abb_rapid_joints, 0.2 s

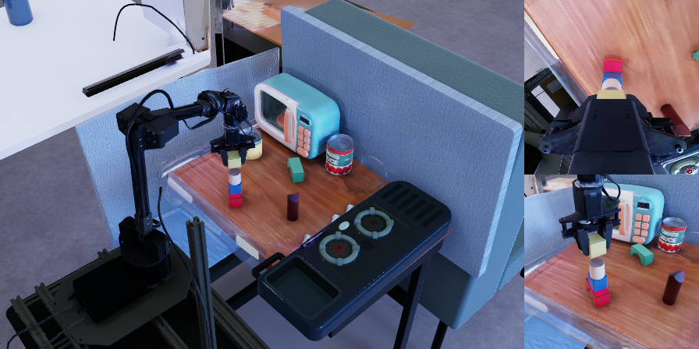R joints 15 3 18 0 67 -46, 291 77 127, -1 -1 -100, 87 -50 -1, 30. Camera -359 -791 1058, 48 56 -67, 76 -65 -1
MoveAbsJ [14.9,2.7,17.6,0.0,67.5,-45.6], vmax, fine, tool0;
g_MoveTo 30.2;

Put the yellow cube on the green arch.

MoveAbsJ [14.8,1.6,18.0,0.0,67.3,-45.3], vmax, fine, tool0;
g_MoveTo 0.0;
